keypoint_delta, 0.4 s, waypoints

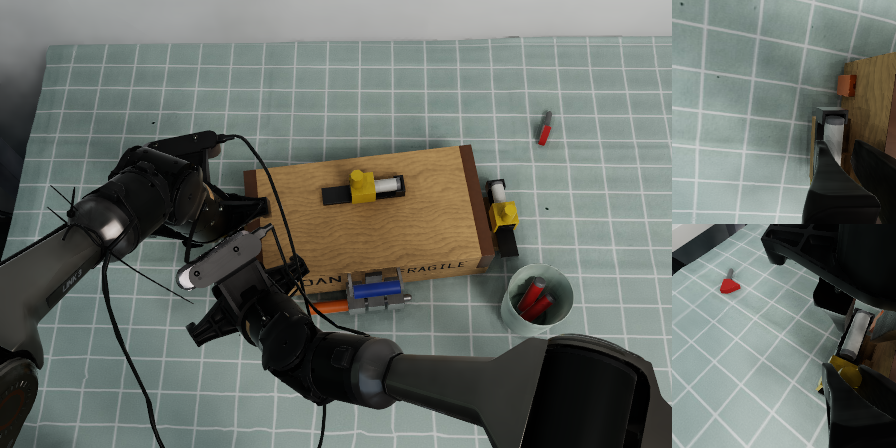R -150 776 257, -46 65 61, 80 0 60, 15. L -159 785 317, 9 98 20, 99 -12 11, 22. Camera 849, -3 93 38, 100 3 0

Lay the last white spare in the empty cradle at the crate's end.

R501499502510500509487501491 L447444516487500510498499498
